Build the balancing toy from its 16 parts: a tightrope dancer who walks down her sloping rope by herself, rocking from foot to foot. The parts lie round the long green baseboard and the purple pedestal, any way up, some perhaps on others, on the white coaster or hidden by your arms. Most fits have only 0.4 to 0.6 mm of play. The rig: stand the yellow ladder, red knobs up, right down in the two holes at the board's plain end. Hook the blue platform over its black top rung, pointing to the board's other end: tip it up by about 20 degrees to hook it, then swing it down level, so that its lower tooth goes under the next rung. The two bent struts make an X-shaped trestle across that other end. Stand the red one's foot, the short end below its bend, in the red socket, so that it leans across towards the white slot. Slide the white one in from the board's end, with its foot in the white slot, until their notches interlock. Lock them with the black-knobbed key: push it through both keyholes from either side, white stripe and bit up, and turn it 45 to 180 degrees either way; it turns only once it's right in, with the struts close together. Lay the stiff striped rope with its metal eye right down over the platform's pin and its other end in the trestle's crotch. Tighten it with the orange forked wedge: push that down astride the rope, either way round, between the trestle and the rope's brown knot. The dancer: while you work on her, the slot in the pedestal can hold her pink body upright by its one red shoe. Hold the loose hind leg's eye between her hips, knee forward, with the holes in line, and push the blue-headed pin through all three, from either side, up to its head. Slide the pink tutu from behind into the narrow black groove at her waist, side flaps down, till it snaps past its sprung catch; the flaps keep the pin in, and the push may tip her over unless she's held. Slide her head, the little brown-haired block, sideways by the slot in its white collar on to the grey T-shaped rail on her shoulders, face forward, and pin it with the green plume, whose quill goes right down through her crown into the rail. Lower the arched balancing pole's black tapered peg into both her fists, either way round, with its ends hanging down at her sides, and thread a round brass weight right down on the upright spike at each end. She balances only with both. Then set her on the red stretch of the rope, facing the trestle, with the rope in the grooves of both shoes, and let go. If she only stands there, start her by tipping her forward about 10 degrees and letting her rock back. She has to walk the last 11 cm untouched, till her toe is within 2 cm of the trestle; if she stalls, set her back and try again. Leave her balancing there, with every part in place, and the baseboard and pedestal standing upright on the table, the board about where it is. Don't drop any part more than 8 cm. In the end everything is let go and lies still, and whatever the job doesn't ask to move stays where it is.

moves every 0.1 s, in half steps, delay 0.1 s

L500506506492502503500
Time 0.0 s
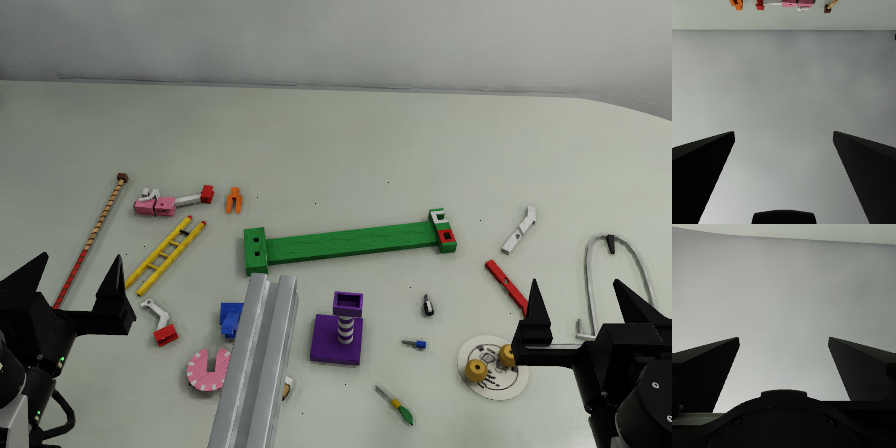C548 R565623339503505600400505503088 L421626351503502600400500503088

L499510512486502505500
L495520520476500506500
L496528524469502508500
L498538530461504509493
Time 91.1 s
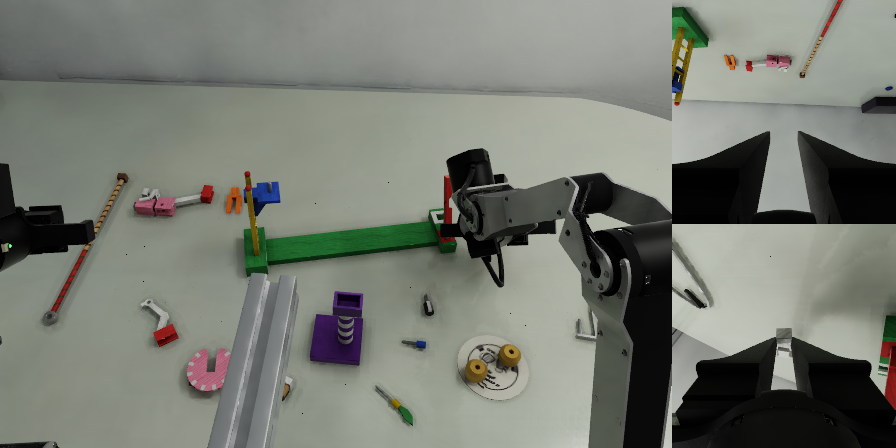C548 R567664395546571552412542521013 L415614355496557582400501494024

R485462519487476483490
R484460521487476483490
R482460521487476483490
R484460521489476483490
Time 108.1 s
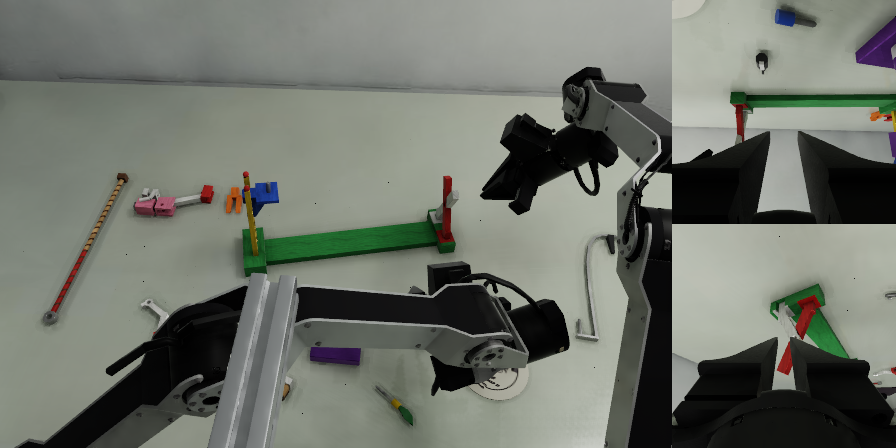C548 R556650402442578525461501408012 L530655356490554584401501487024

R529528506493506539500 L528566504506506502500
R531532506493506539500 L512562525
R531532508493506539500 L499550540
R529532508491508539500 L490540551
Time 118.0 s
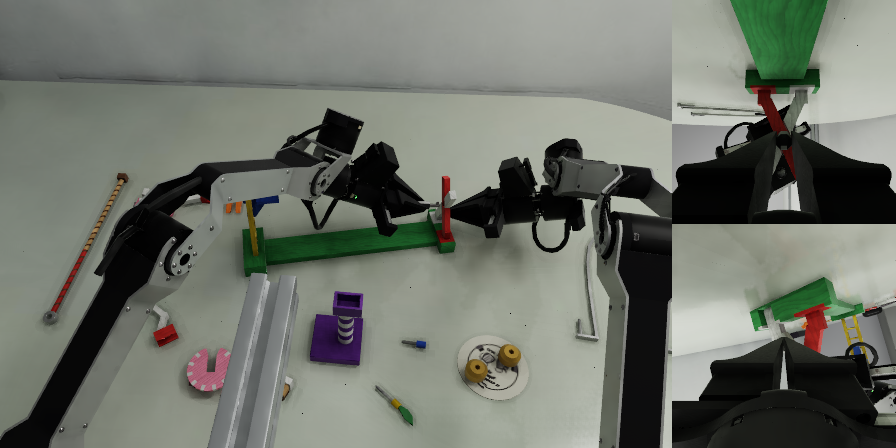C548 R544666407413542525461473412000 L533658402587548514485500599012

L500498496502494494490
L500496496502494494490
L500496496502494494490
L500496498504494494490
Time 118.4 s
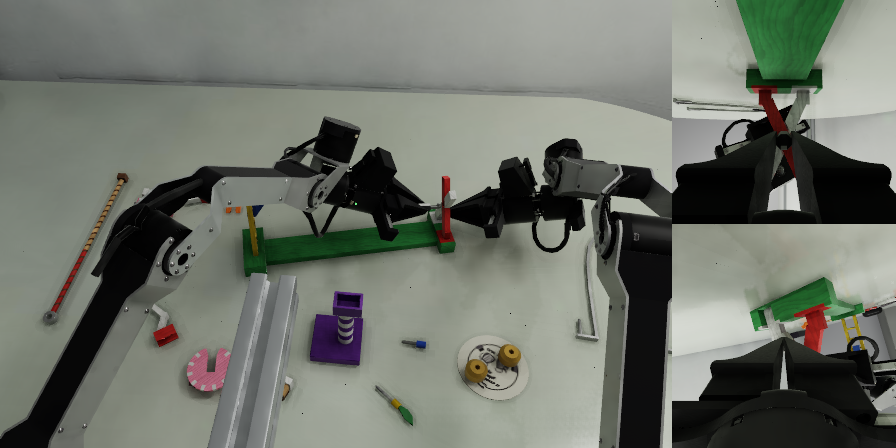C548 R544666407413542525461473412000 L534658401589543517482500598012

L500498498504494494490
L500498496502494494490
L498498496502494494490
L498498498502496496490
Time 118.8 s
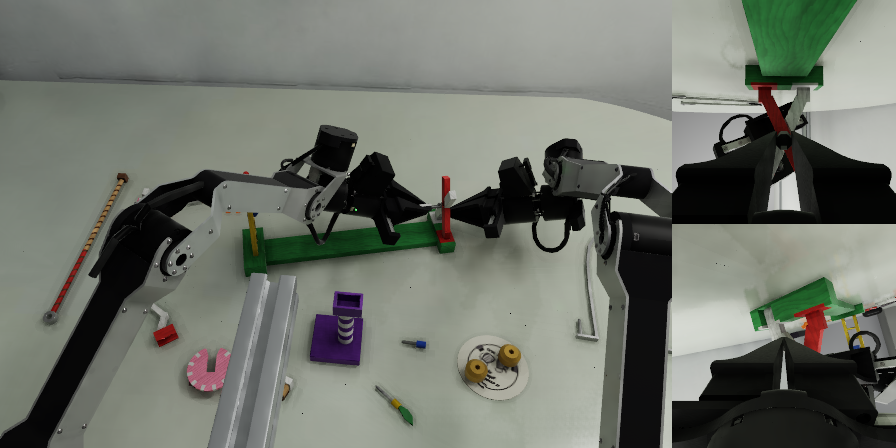C548 R544666407413542525461473412000 L534658401590538520478499598012

L498498500502496496490
hold
hold
hold
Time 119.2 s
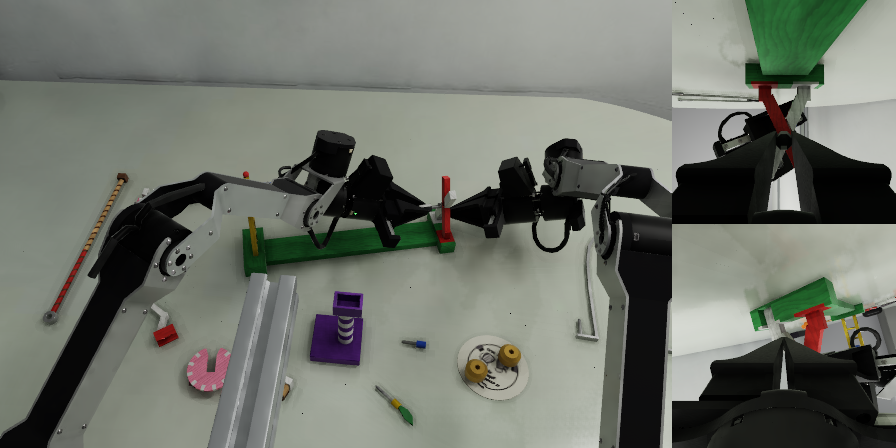C548 R544666407413542525461473412000 L534658400591536521478499597012

hold
hold
hold
hold
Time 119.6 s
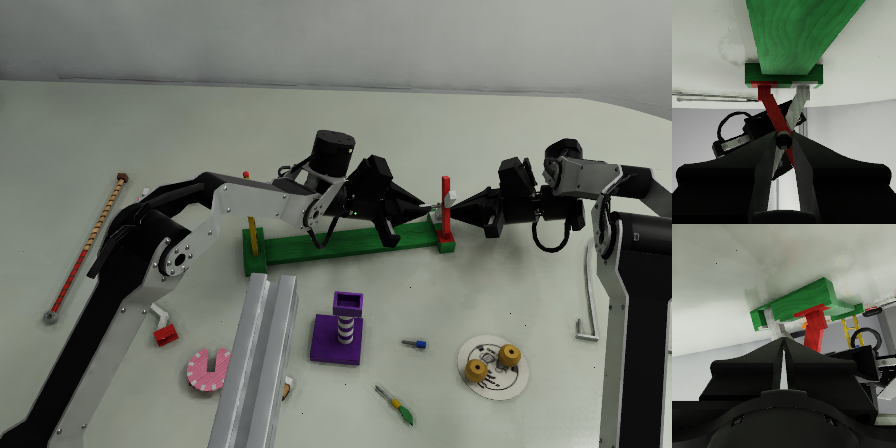C548 R544666407413542525461473412000 L534658401590536522477499597012

hold
L502496500498498500490
L506496500498496500490
L506498500
L504502498
L502498498
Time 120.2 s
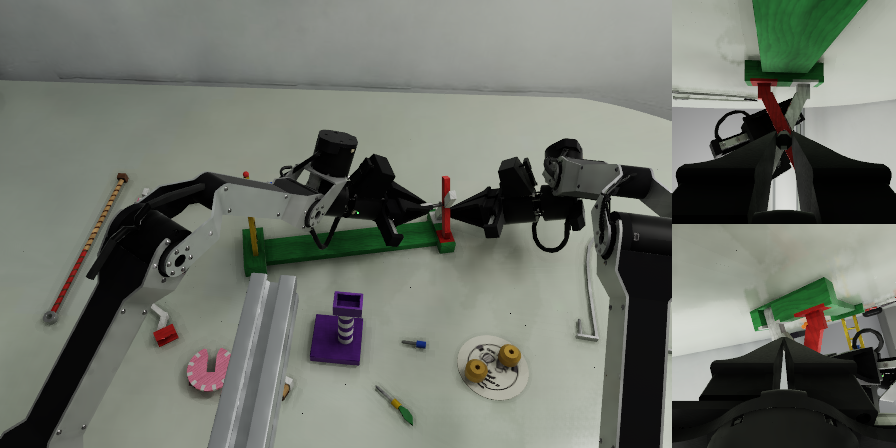C548 R544666407413542525461473412000 L534657401590537523475500597012

L502496498
L504500498
L504506498
L502508500
L502508504
L502504506
L502502506
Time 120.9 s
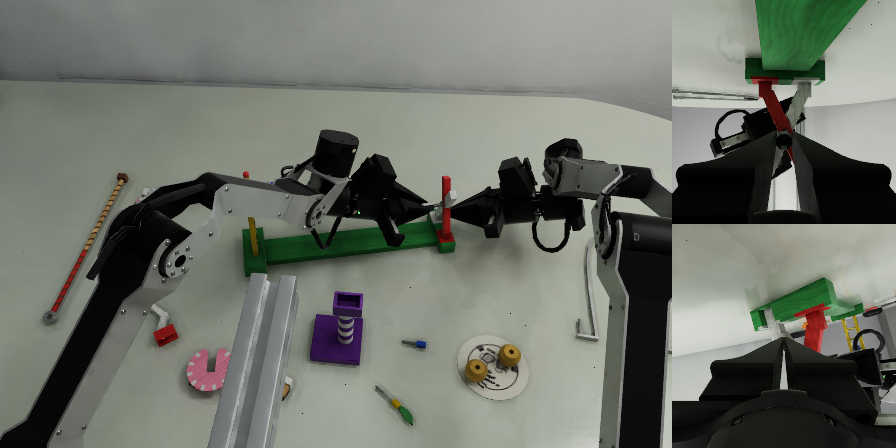C548 R544666407413543526461473412000 L535657401590536524475500597012

L502498502
L502494500
L504496498
L504500496
L504506498
L504510500
L504510502
L504504504
L504500504500502500490
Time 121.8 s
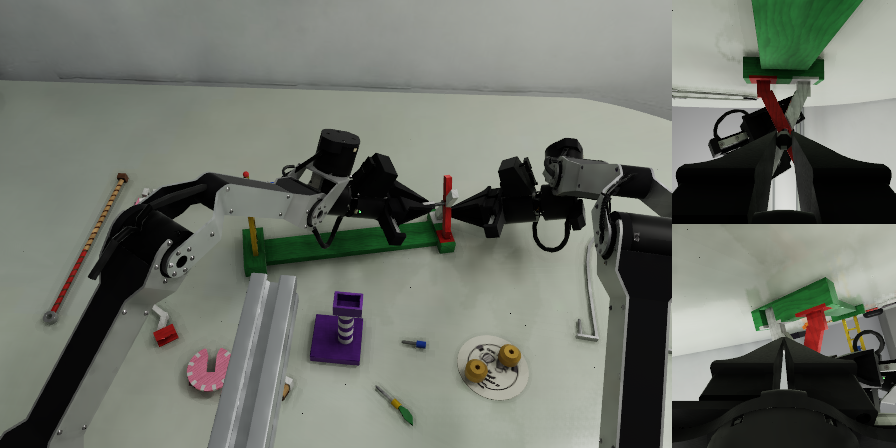C548 R544666407413543526461474412000 L535657401590536524475500597012

L504496502
L504496498
L506496496
L506504494
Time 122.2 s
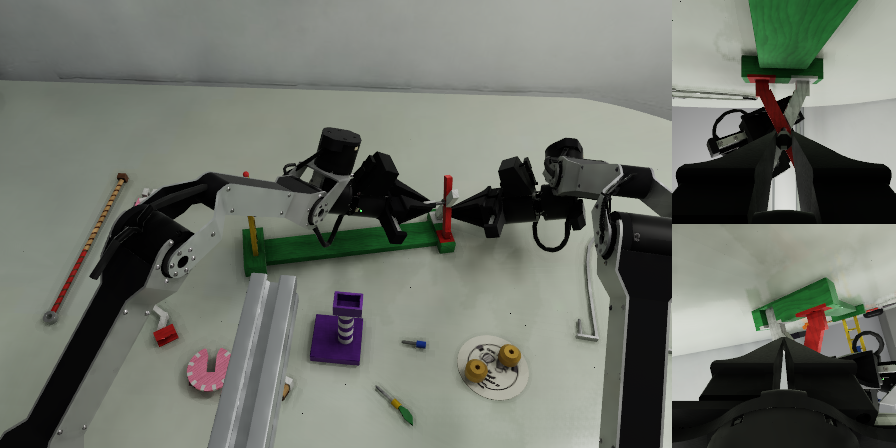C548 R544666407413543526461474412000 L535657401590537524475500597012

L506512494
L506508496
L506504498500504498490
L506504498
L506504500
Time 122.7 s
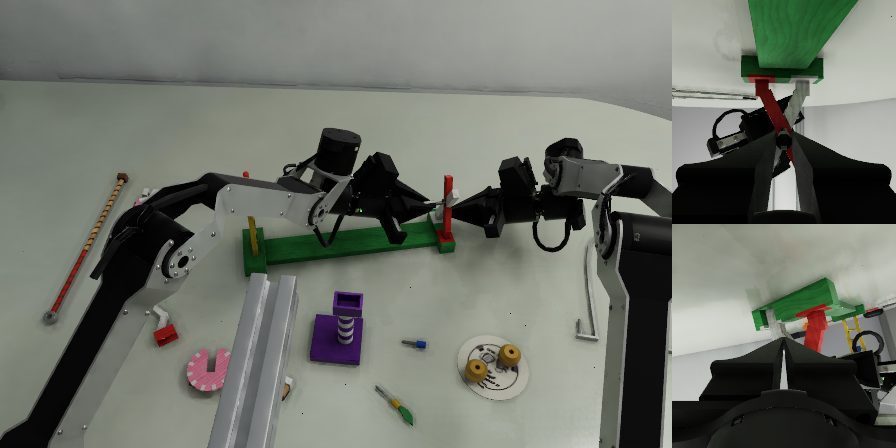C548 R544666407413543526461474412000 L536657401590536523475500597012

L504504500
L504504498
L504504498
L504504498
L504504498
L504504500
L502502498498502502490
L500498498
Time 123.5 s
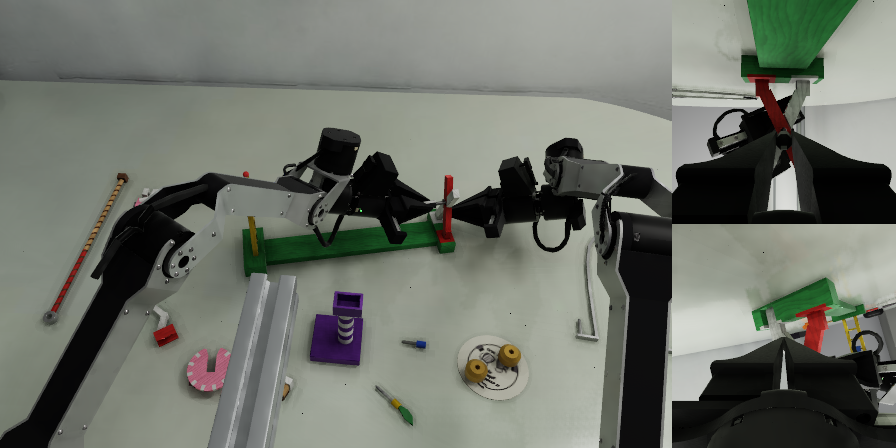C548 R544666407413543526461474412000 L536657401590536523475500597012

L496498498496502504490
L492500499496504506490
L494502500
hold
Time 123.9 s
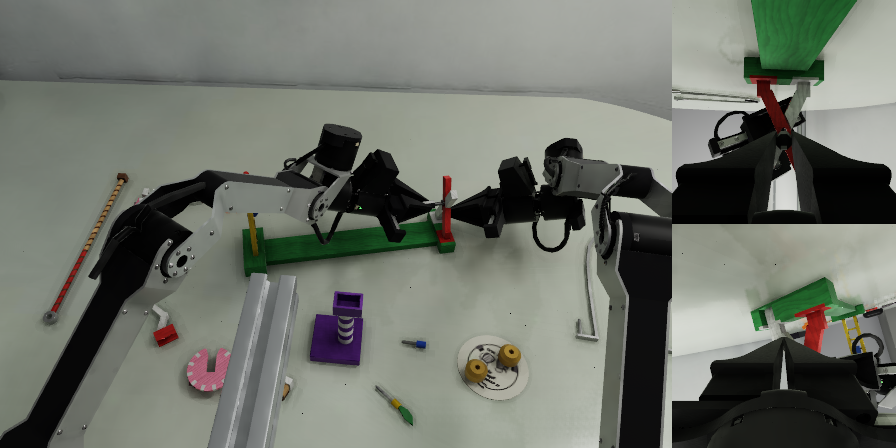C548 R544666407413543526461474412000 L535657401589540521476501597012

hold
hold
hold
hold
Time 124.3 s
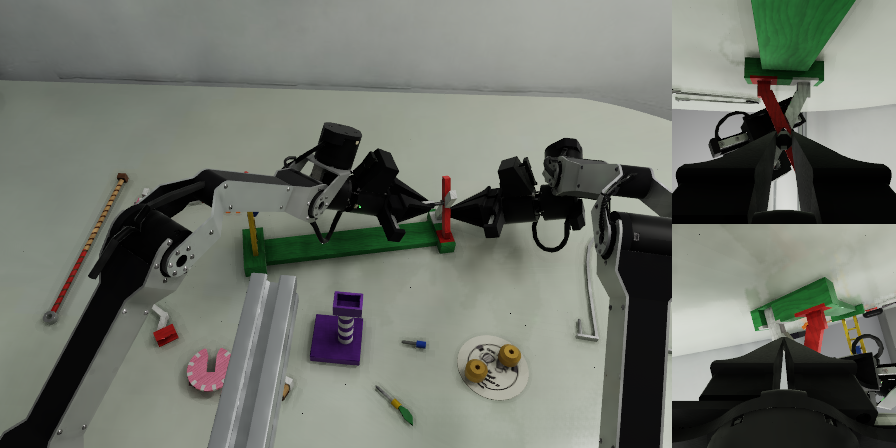C548 R544666407413543526461474412000 L535657401589540521477501597012

hold
hold
hold
L502500498500498498490
L504500496
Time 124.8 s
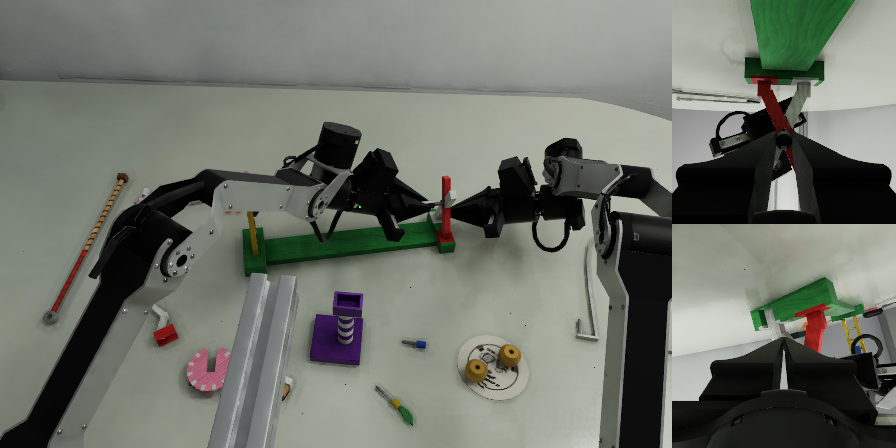C548 R544666407413543526461474412000 L535657401590539521477501597012

L502500496500498496490
L500504496500496496490
L500506496
L500508494
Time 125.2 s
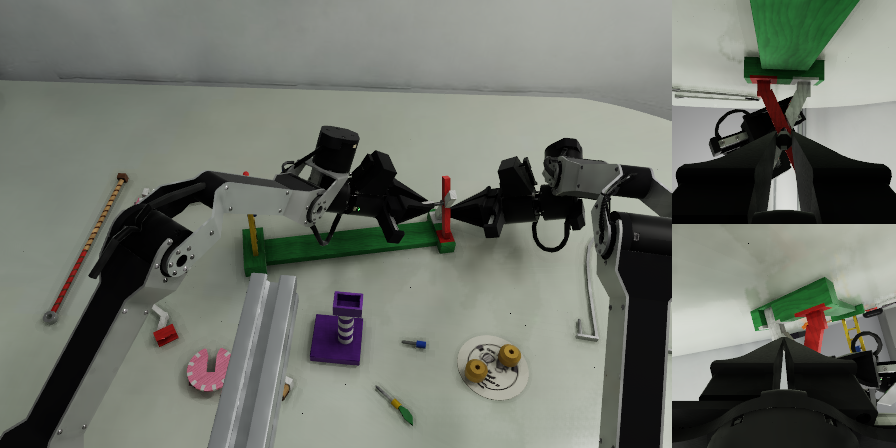C548 R544666407413543526461474412000 L535657401590537522476501597012

L502508496
L502506498
L504506498
L504504498
L504504498
L504504500
L504504500
L504504502
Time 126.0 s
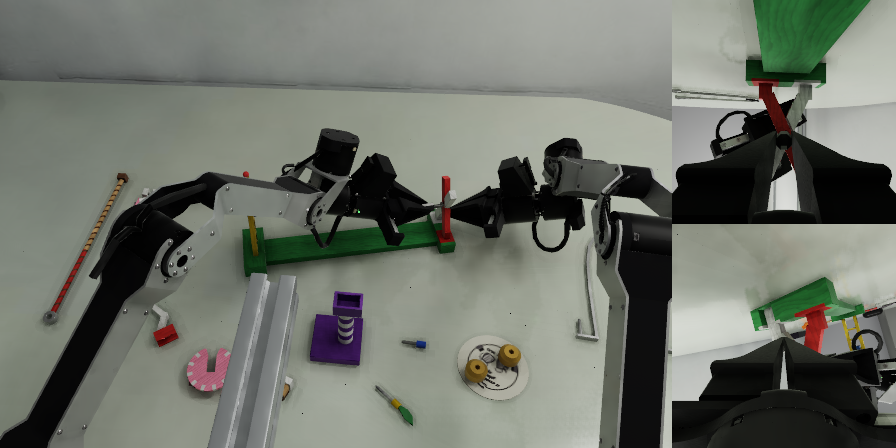C548 R544666407413543526461474412000 L535658401590537522476501597012

L504500502500498498490
L506496500
L506496498
L506498496
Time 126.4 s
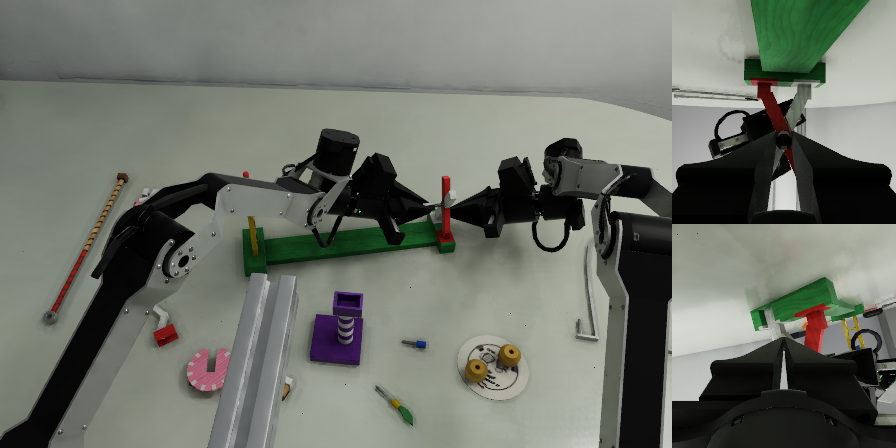C548 R544666407413543526461474412000 L535658401590537522476502597012

L506502496
L506506496
L506506498
L506504500
L506502500
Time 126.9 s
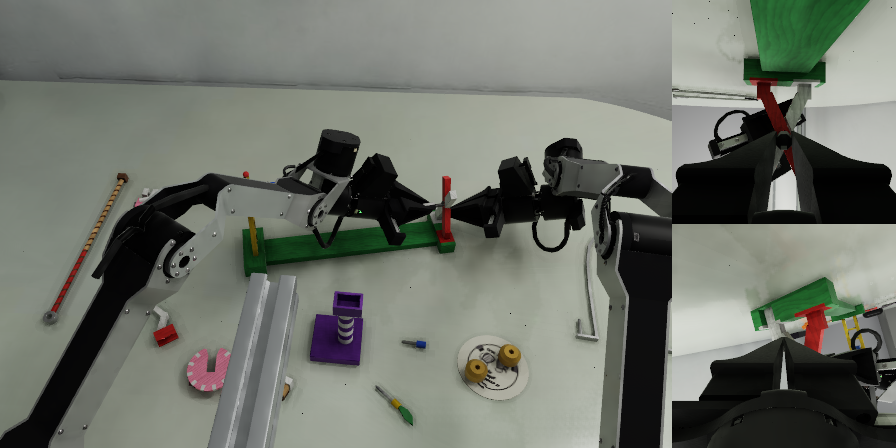C548 R544666407413543526461474412000 L536658401591536522476501597012

L506502500
L506498498
L506496498498500498490
L506498498
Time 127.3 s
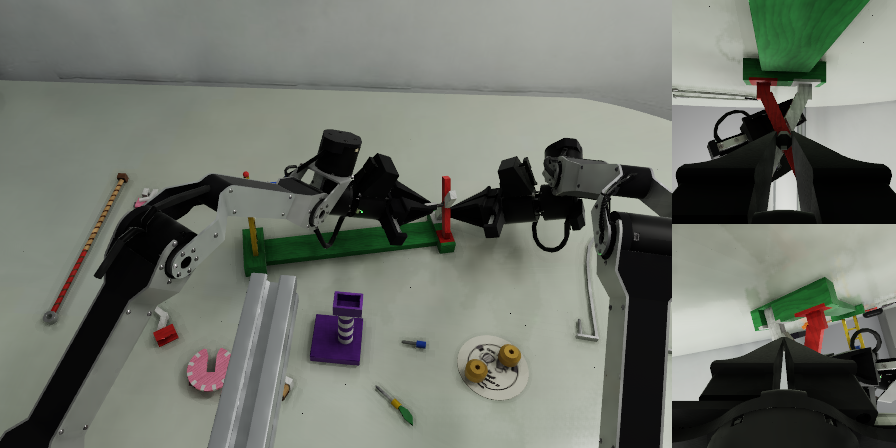C548 R544666407413543526461474412000 L536658401591536522476502597012

L504504500
L504502498
L504502498
L502502498
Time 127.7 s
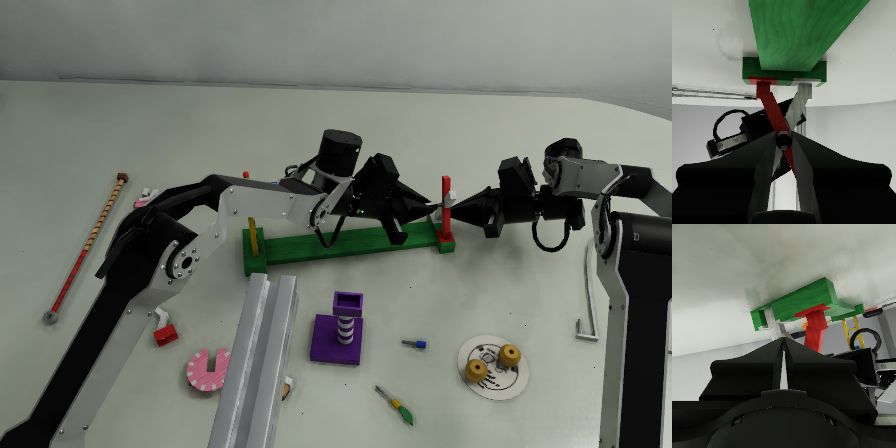C548 R544666407413543526461474412000 L536658401591536522476502597012

hold
L502502498
L502502498
hold
R498498500
hold
R496500500
R494500498
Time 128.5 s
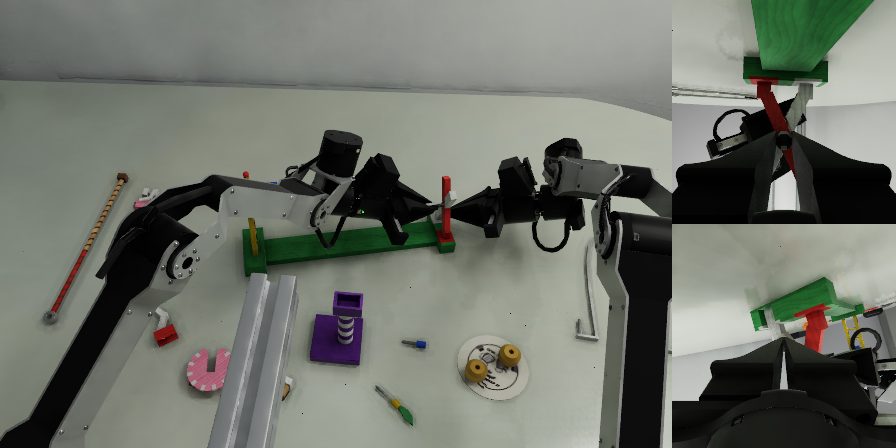C548 R544666407413543526461473412000 L537658401591536522476502597012

R494500498
R494500498
R494500498
R494500500
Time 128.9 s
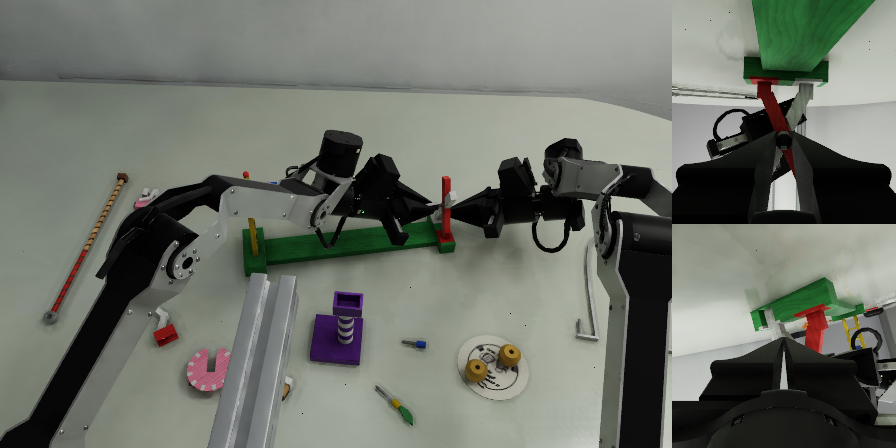C548 R544666407413543526460473412000 L537658401591536522476502597012

R494500498
R496500500
R496500500
R496500500
R496500500
R496500500
R496498500 L504500500502502498490
R496498500 L506500502502504496490
R496500500 L506502502502506496490
L506502502500506496490
R496500500 L506502502
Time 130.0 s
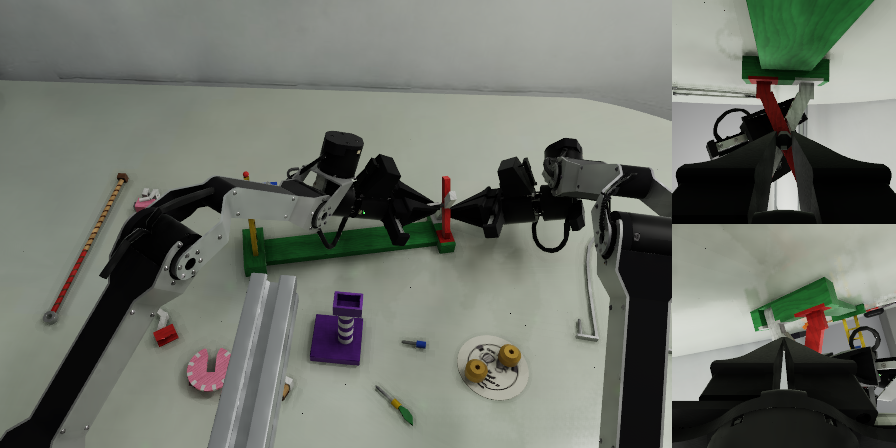C548 R544666407413543526460473412000 L538658402592534521478502597012

R496498500 L504502502
L504502502500504498490
L504502502
L506500502
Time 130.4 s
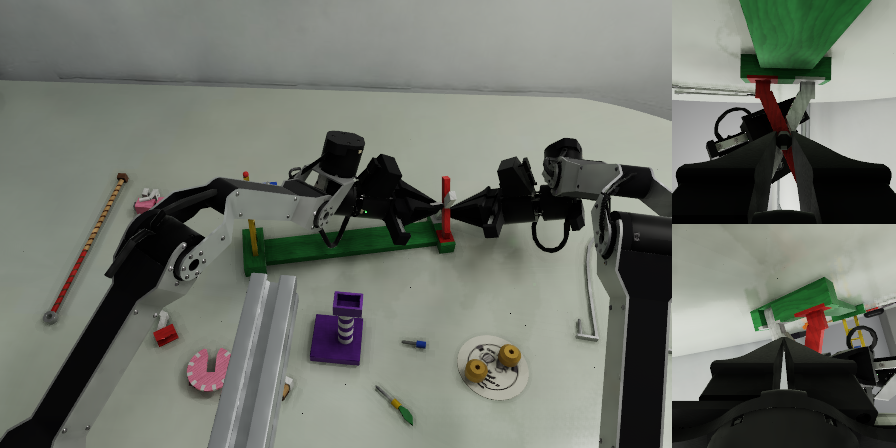C548 R544666407413543526460473412000 L539658402593532519479501598012

L506500500
L506500502
L506502502
L508502501
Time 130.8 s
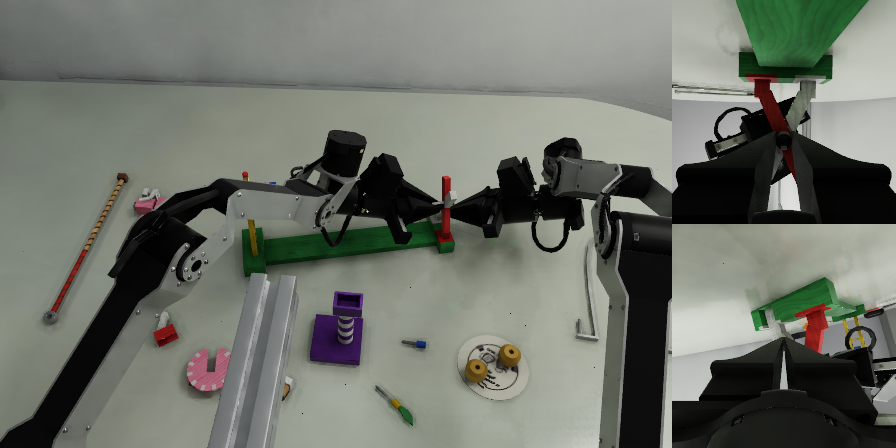C548 R544666407414543526460474412000 L539658402593532519479502598012

L508502501
R496498498 L506502500
R496498498 L500500500
R496498498
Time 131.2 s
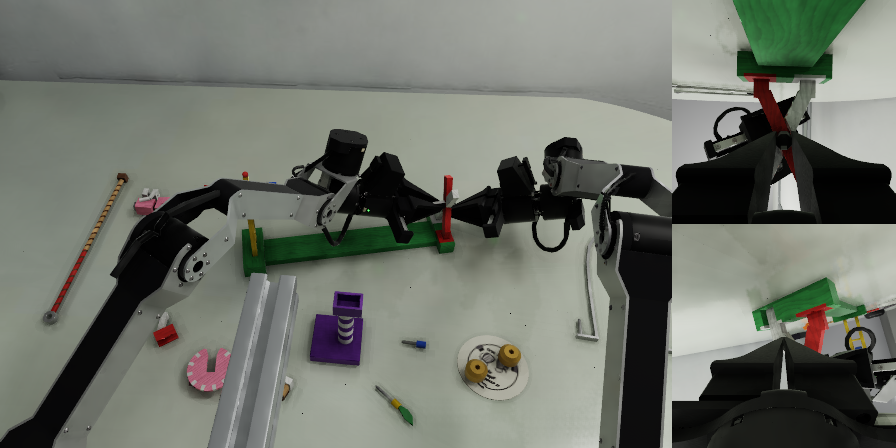C548 R544666407414543526460474412000 L540658402593532519480502598012

R496498498
R496498498
R496498498 L500500500508500501490
R496498498 L498498500518502503490
R496498498 L498498498526504504490
R496498498 L498502498529504506490
L498502498529502506490
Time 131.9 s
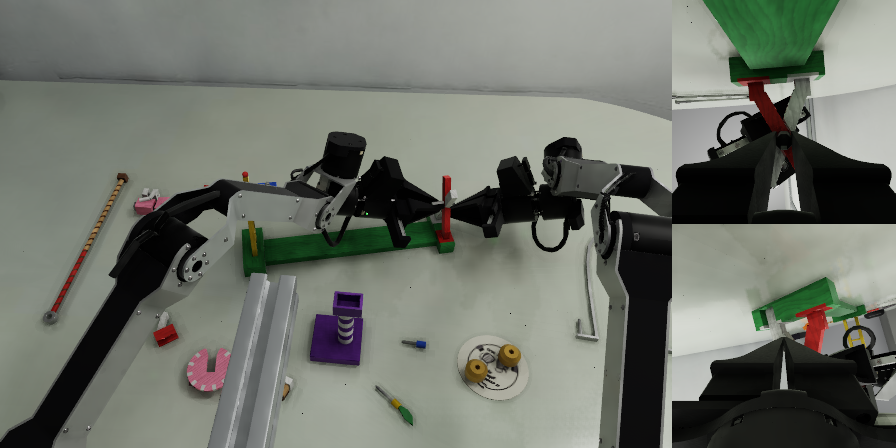C548 R544666407414543526460474412000 L539658403593531521482486597012

L500502498528502504490
L500502498530504504490
L500502500531504506490
L500502500529504506490
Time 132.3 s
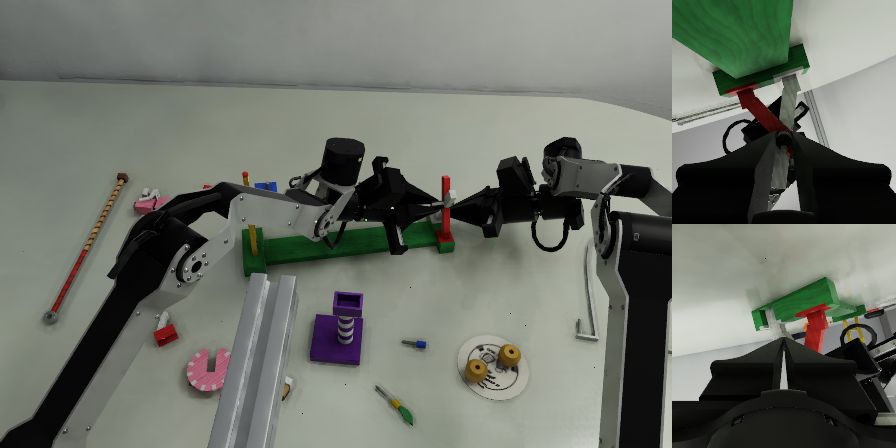C548 R544666407414543526460474412000 L539658403592528526485464592012

L500502498528502504490
L500502498530502504490
L500502498531502506490
L500504498529500506490
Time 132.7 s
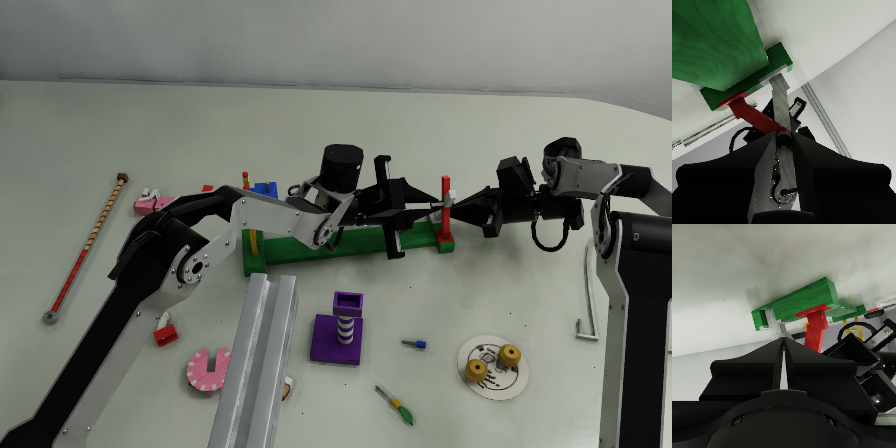C548 R544666407414543526460474412000 L539658403592525530488445582012

L500506498529500506490
L502504498531500506490
L502504498531500506490
L502504498530500504490
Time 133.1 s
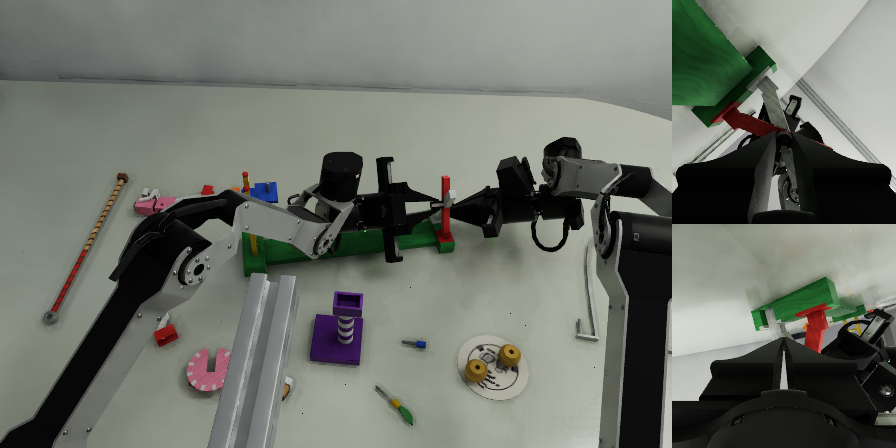C548 R544666407414543526460474412000 L539658404591521535490427568012

L502502498530500504490
L502502498526502504490
L502500498522502502490
L502502498512500501490
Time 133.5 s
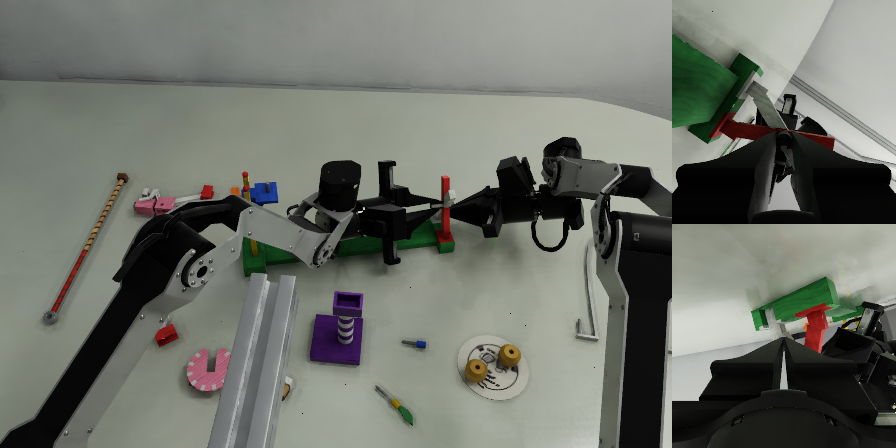C548 R544666407414543526460474412000 L539657404591516538492416553012

hold
hold
hold
R504500500 L498500498500500500514
R510500503500500500500 L494500498500500500512
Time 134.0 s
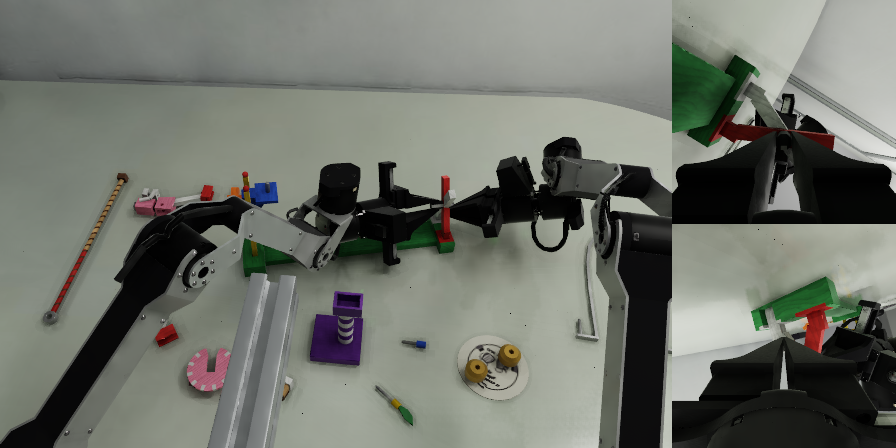C548 R544666407414543526460474412000 L539657404591515539492415552014

R510500501 L494500500500500500509
R510500501 L492500505
R510500501 L494500504
R510500501 L492502505
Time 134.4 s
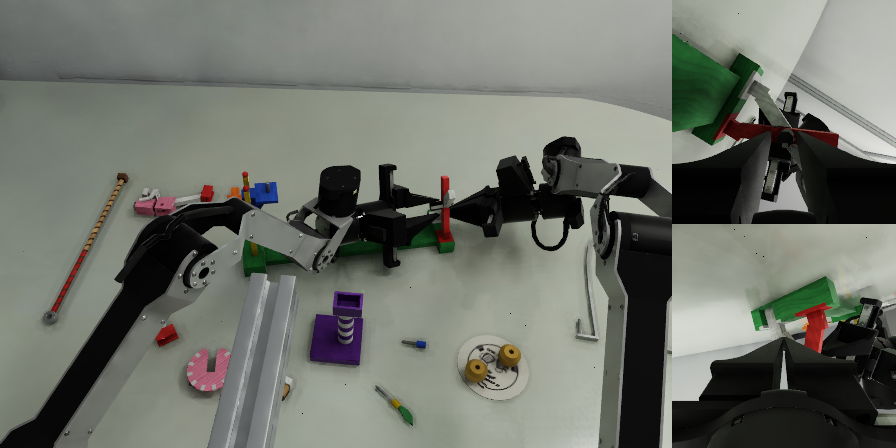C548 R544666407414544525461474412000 L539658403591515539492415552023

R510500501 L492500507
R510500501 L494500506
R508500501 L494500504
R508500501 L496498504
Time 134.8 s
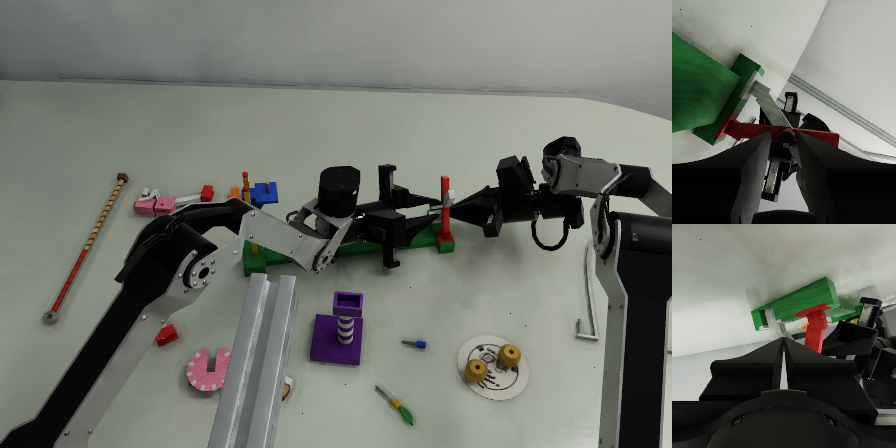C548 R544666407413543525461474412000 L539658403591515539492415552023

R508500501 L496500504
R508500501 L496500504
R506500502
hold
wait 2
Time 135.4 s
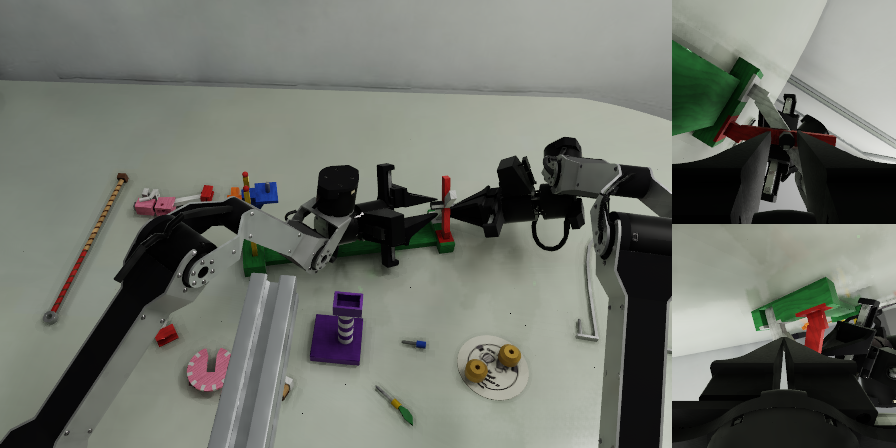C548 R544666407413543525461474412000 L538658403591515539492415552023

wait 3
R510496501 L492498495
R522490504500502498500 L483496489
R534470504498506494500 L475484490498498498500
R540452501497508490500 L473472492496496498500
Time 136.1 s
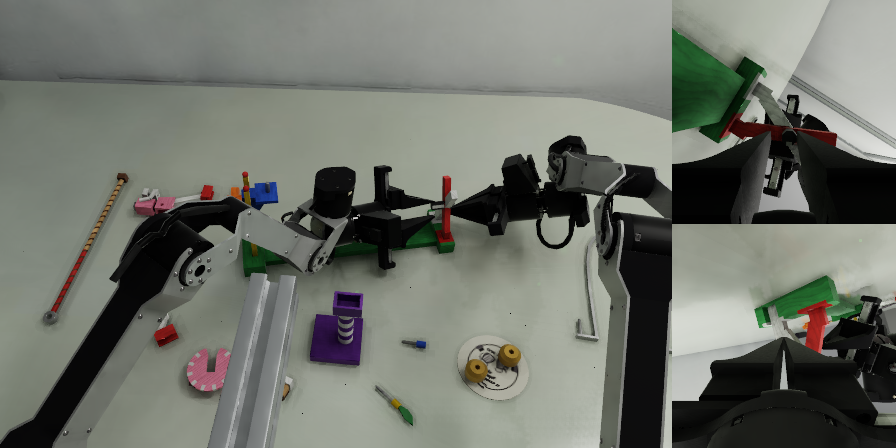C548 R547665407414544525460472413000 L536658402591516539492416553023

R537426491497514482500 L481448491492492495506
R535404485496518476500 L487428491487488493506
R526386468496522474500 L495404492485482491511
R519382457496526474500 L503386490483480489509
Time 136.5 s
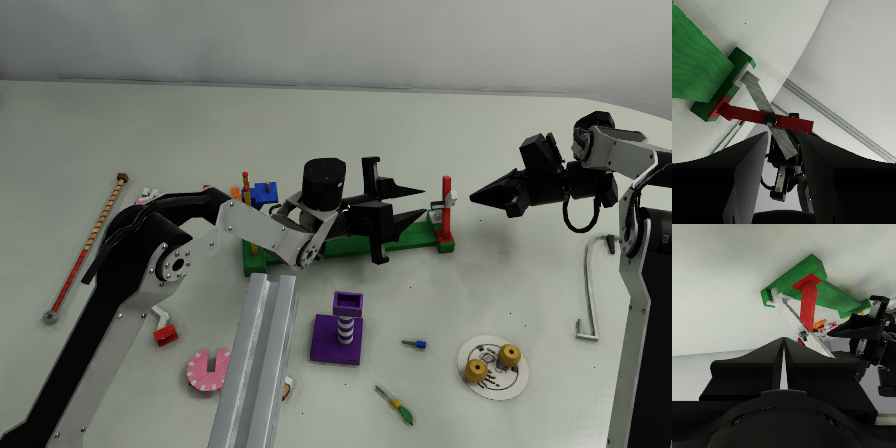C548 R554651404425558532446474420000 L532649402587518545485422560031

R518386445498530474500 L498380494483478487511
R518390441502530476500 L486382501485476487507
R519400432504532478500 L459402517487472489509
R521408428505534480500 L438418529487470491506
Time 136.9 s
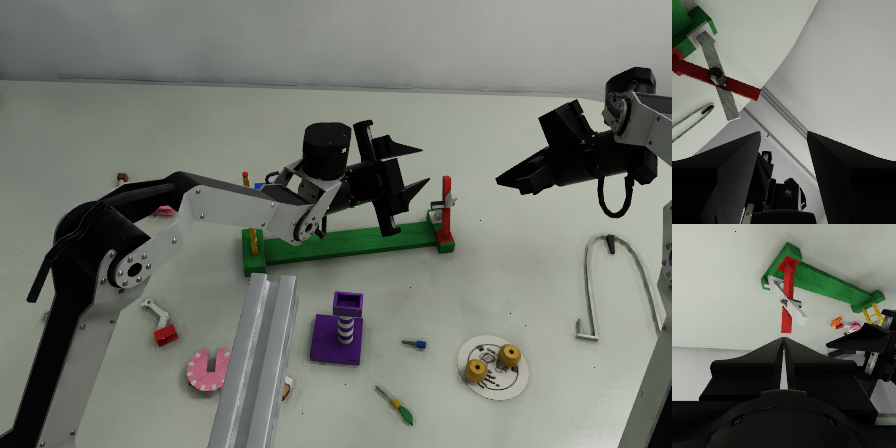C548 R559633393444570544426481435000 L529630403580519557469431566044

R517426433505530484500 L428444535490474495507
R512440441507526487500 L425458542494476494500
R512452447507524489500 L425470542494476494500
R505470464506514494500 L448484528496482498500
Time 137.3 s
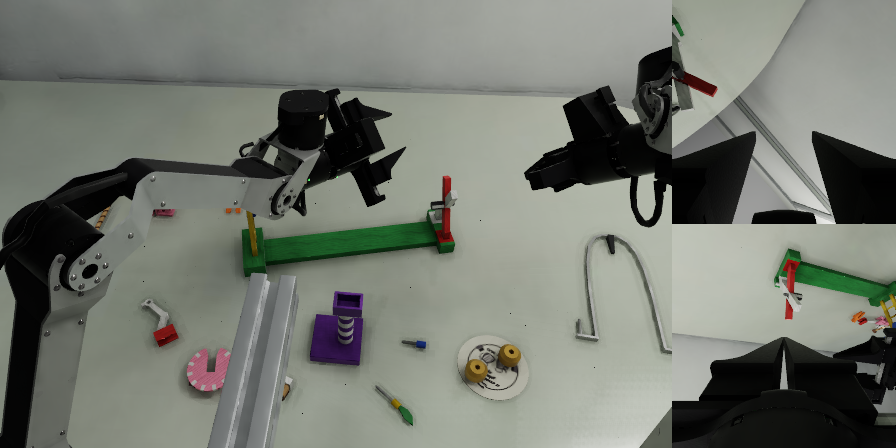C548 R563622382460574555413489452000 L516622409571520568456437564050

R506474466506514494500 L448484526496482498500
R513474457506522494500 L440482526494480496500
R514472447506524494500 L426478531492476497500
R507474463506514494500 L446480524496484496500
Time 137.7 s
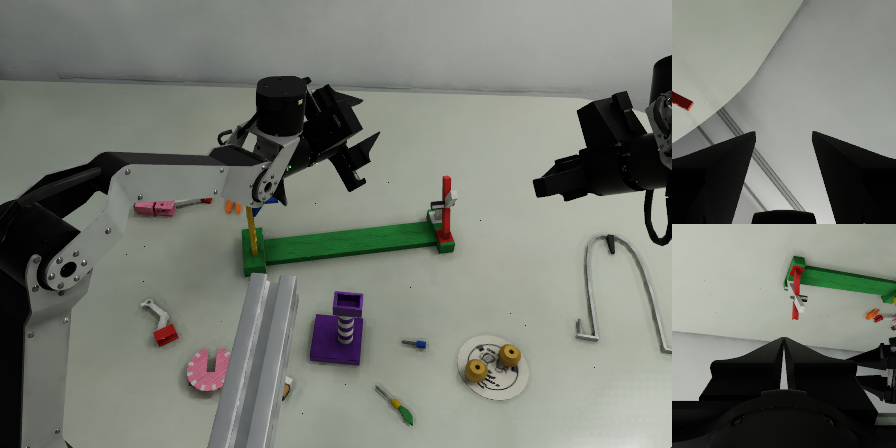C548 R565618374471574560407493463000 L506620414562523575448440561050

R507478465508516495500 L445478522498484496507
R513484457506522496500 L435482523494480494507
R514482447508524493500 L422480526494476494500
R507480463508516495500 L443482518498482496500
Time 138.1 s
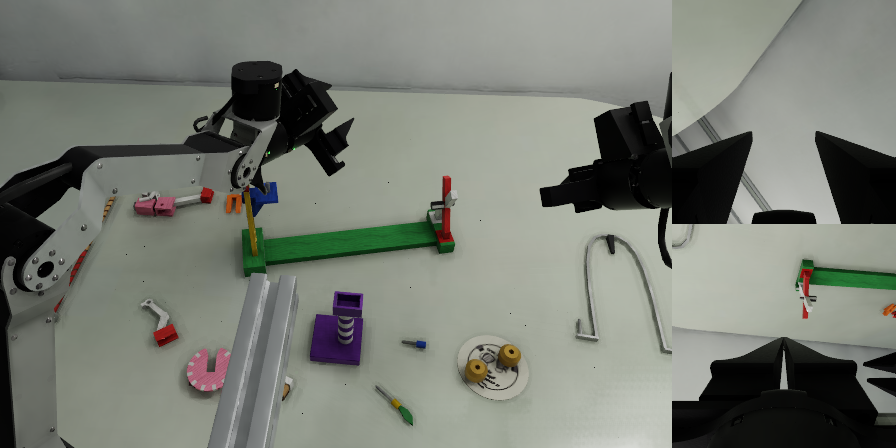C548 R568615367482573566403497476000 L495617418554524581440443557056

R507484465508514497500 L441482516498482496500
R513488459508520497500 L433484515494478496500
R516490451510524497500 L419480518494476496500
R509488465510516497500 L443480512498484496500
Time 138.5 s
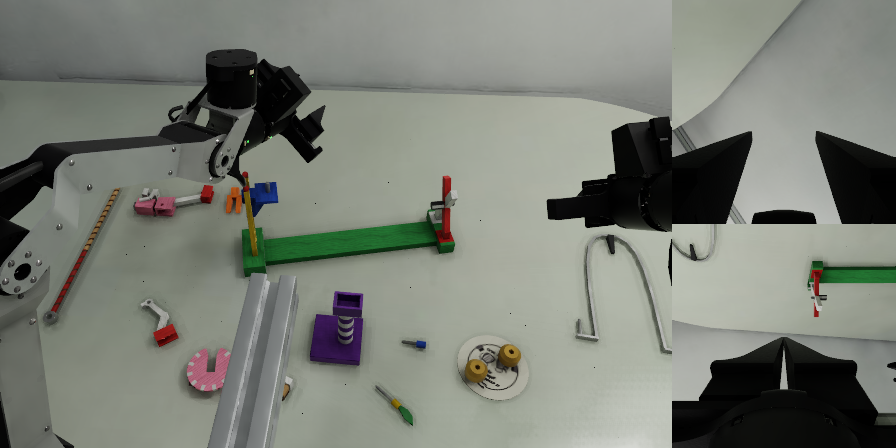C548 R570613361490571570401499486000 L486614420546526585434446552056

R509490463510516497500 L441484510498482496506
R517494459510524497500 L431492511494478494506
R516494451512524497500 L421492512492476495500
R515492453514522499500 L417500512490476495505
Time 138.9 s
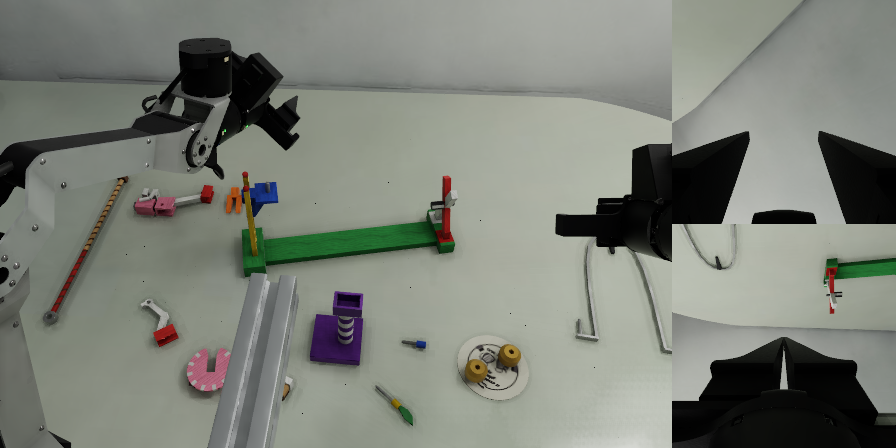C548 R574612352503567574400501503000 L472612422535528589426450545062

R517496453516524499500 L417510512488476495500
R515498461512520499500 L429516511490480497500
R510500469510514499500 L437532513486482497500
R510500473510514499500 L439546512480482495500
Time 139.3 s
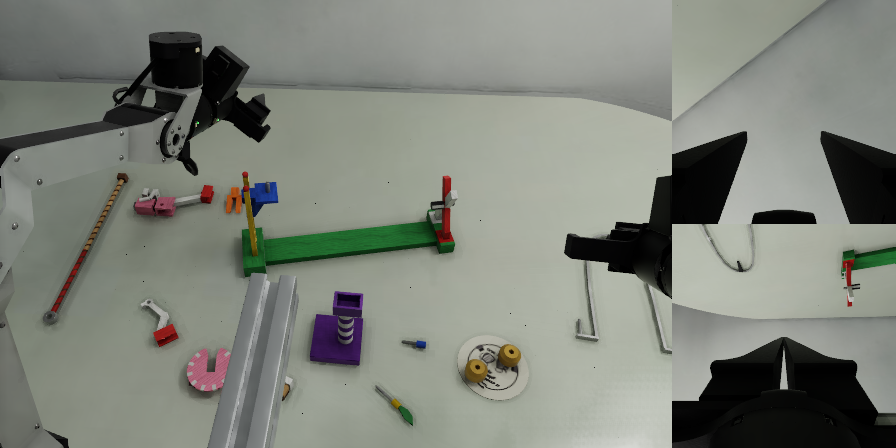C548 R577611345513561578401501516000 L460615424525535590419456539066

R508502477508512499500 L443548512482482495500
R503500488506506500500 L447554512482484495506
R500500494 L447564510478484496506
L449564510478486496500
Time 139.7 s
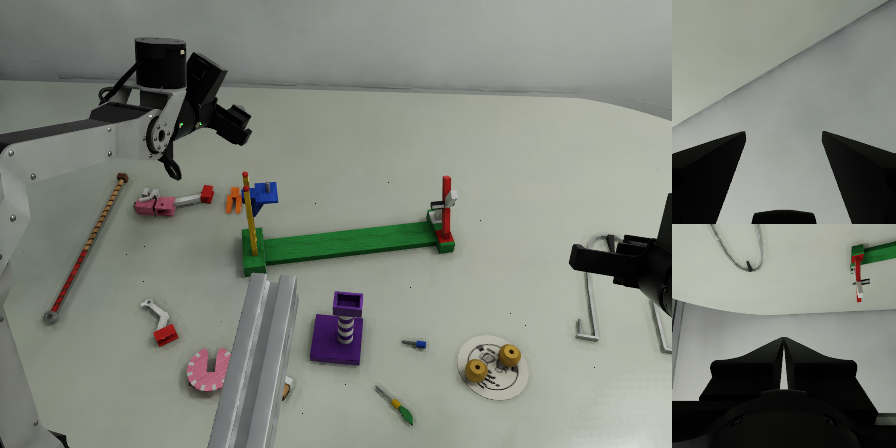C548 R578611342517558579402500521000 L450624425517546587414464536070

L448562508478486496500
L448564504477484494500
L452560503479484493500
L452562500479486493506
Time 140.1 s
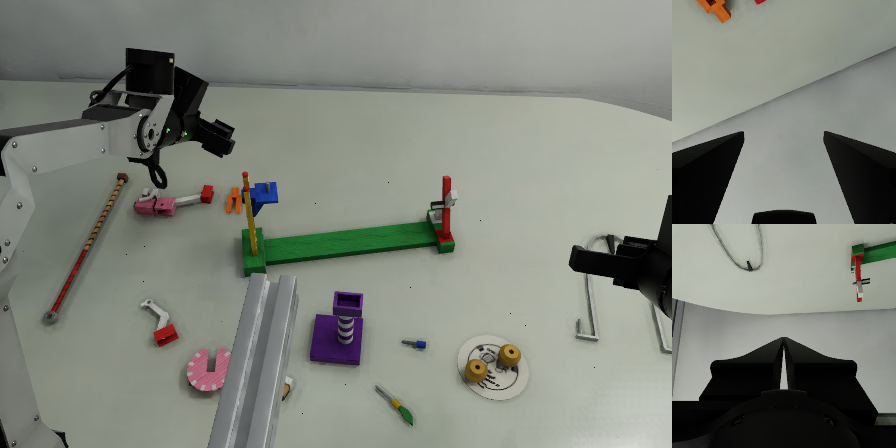C548 R578611342517558579402500521000 L441634426511557581410471532071

L448564496477484494506
L452558496480484495500
L451556494480484495500
L449558490477482494500
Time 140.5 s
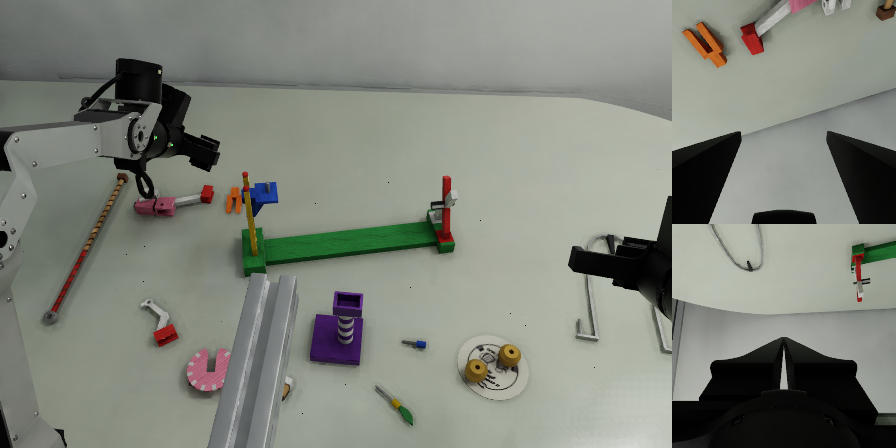C548 R578611342517558580402500521000 L433644424506568574406479527076

L453554491479484493500
L453554487479484493506
L453556485479482491506
L457550485481484493500
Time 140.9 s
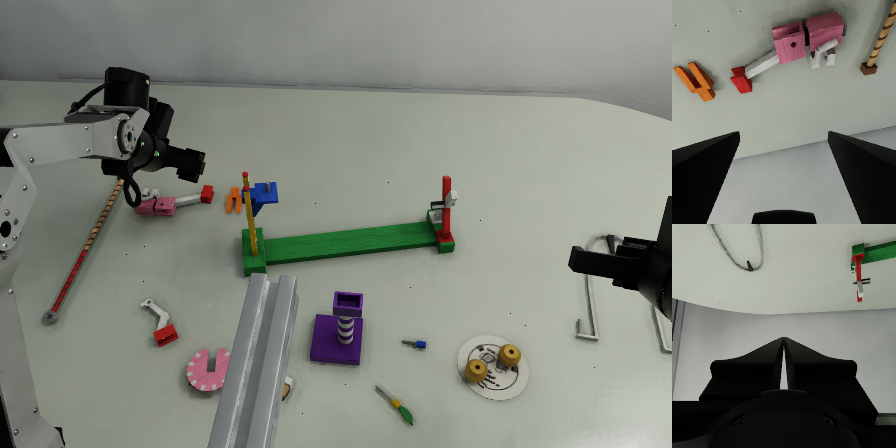C548 R578611342518558580402500521000 L425654421502577564403487519081

L461544487484486495500
L469536488488488495500
L475530490490490495500
L479526489490492495500
